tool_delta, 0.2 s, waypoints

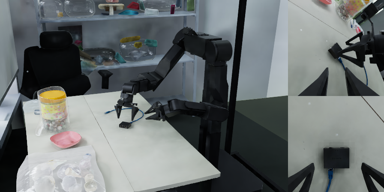R -106 734 1651, -13 93 -33, -92 0 38, 84. L 17 699 1596, -91 39 16, -16 -68 72, 30. Camera 787, 0 34 94, 100 0 0

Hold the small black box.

R501500505500500500492 L500500500500500500499
